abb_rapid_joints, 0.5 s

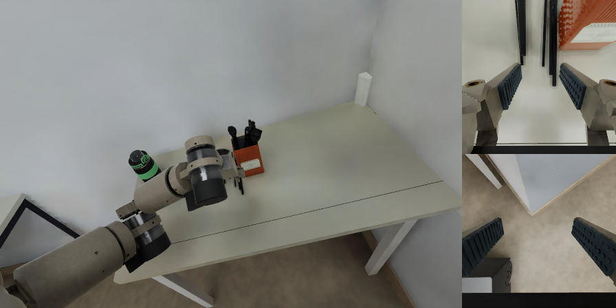R joints 117 -88 68 83 -11 -59 -154, 449 -433 -202, 41 -2 -91, -1 -100 2, 76. L joints 5 88 -36 -87 -22 118 -87, 599 361 68, 33 24 -91, 58 -81 0, 47. Base. Head 32 50. Camera 297 22 624, 51 49 -70, 48 -84 -25
T_ROB_R: MoveAbsJ [117.4,-88.3,67.9,82.7,-10.7,-59.3,-153.8], vmax, fine, tool0;
T_ROB_R: g_MoveTo 75.6;
T_ROB_L: MoveAbsJ [5.1,88.1,-36.1,-87.1,-22.3,118.3,-87.0], vmax, fine, tool0;
T_ROB_L: g_MoveTo 46.9;
Set_base [0.0,0.0,0.0];
Set_head [32.1,49.8];

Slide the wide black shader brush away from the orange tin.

T_ROB_L: MoveAbsJ [-4.3,92.0,-46.3,-57.7,-41.4,110.2,-74.6], vmax, fine, tool0;
T_ROB_L: g_MoveTo 17.8;
Set_base [0.0,0.0,-0.1];
